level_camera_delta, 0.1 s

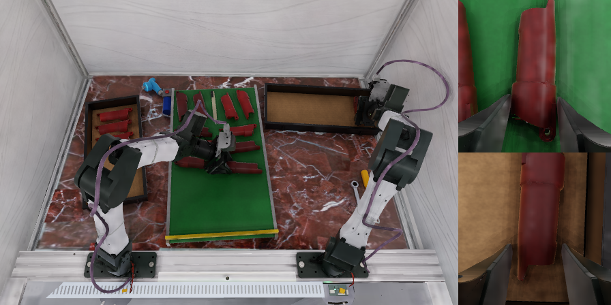R 508 921 703, 3 66 75, 100 -2 -2, 46. L 14 892 483, 88 48 -5, -5 -2 -100, 40. Camera 952, 1 86 51, 100 -1 0

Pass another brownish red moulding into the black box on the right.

R493463496498498501502 L497443507500502500475
